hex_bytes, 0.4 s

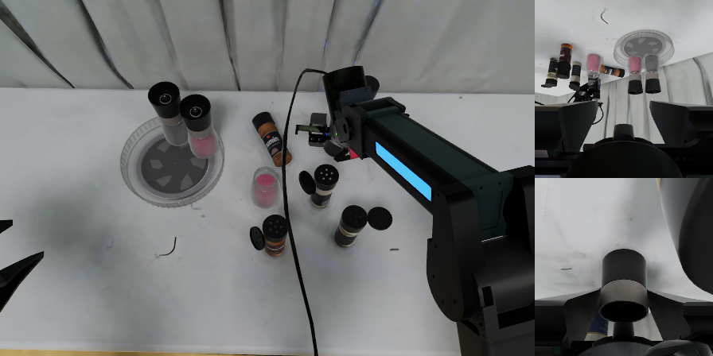R 137 673 420, 6 87 49, -99 1 11, 51. L -301 472 143, 53 58 63, -77 0 64, 61. Camera 719, -1 90 44, 100 1 0

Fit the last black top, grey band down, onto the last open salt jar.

7928046F87B883385F9E776E7CC8C084F74A6C20B5
